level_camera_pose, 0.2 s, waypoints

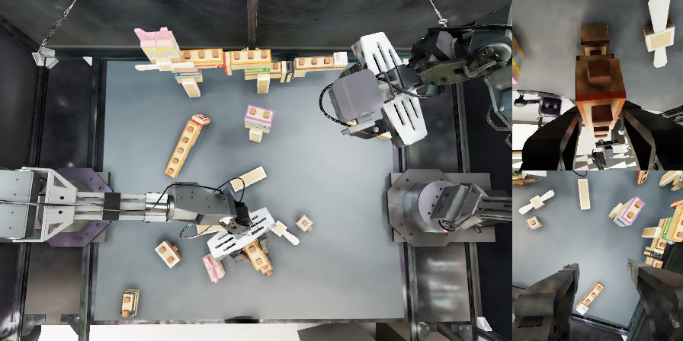R 150 476 145, -39 92 -7, -39 -9 92, 48. L 10 752 -112, 25 86 -44, 86 1 51, 31. Camera 850, 2 99 11, 100 -2 0
R537619286461592493461491592048 L503688222525586456586501551031

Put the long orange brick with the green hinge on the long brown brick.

R537619286461592493461491592049 L503690223525586456586501551000
